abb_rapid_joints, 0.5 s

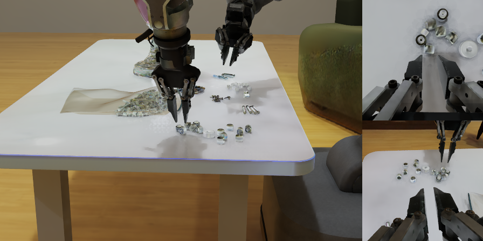R joints -72 66 -2 91 -11 11 -41, 262 88 117, 16 89 -43, 98 -10 16, 13. L joints 21 -36 50 -78 1 -1 51, 358 278 38, -7 -30 -95, -98 22 0, 19. Camera 286 1347 365, 6 -95 -30, -100 -7 0
T_ROB_R: MoveAbsJ [-71.8,65.8,-1.9,90.7,-10.9,11.5,-41.1], vmax, fine, tool0;
T_ROB_R: g_MoveTo 13.4;
T_ROB_L: MoveAbsJ [20.6,-36.1,49.8,-78.0,1.3,-1.0,50.8], vmax, fine, tool0;
T_ROB_L: g_MoveTo 18.8;

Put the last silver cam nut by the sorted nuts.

T_ROB_R: MoveAbsJ [-71.7,65.8,-1.9,90.5,-10.8,11.3,-41.1], vmax, fine, tool0;
T_ROB_R: g_MoveTo 12.5;
T_ROB_L: MoveAbsJ [20.9,-38.6,50.8,-75.2,3.0,-2.9,50.1], vmax, fine, tool0;
T_ROB_L: g_MoveTo 17.9;
